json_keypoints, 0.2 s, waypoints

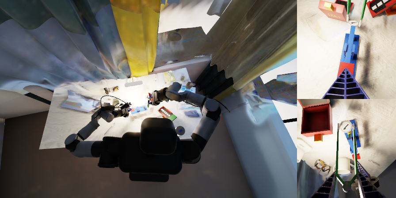R 373 16 194, -2 52 -86, -100 -6 -1, 38. L 319 170 100, 35 -61 -71, -87 -50 0, 0. Camera 42 21 1297, 30 0 -95, 3 -100 1
{"right": {"points": [375.8, -46.5, 296.8, 402.5, 17.4, 194.6, 344.2, 13.9, 193.8]}, "left": {"points": [276.7, 243.6, 185.0, 310.4, 164.9, 100.4, 327.8, 174.8, 100.4]}}

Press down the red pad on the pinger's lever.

{"right": {"points": [375.4, -46.3, 296.7, 383.1, 16.4, 194.1, 363.1, 15.2, 193.9]}, "left": {"points": [275.4, 245.1, 166.1, 309.0, 166.7, 81.1, 326.4, 176.7, 81.1]}}
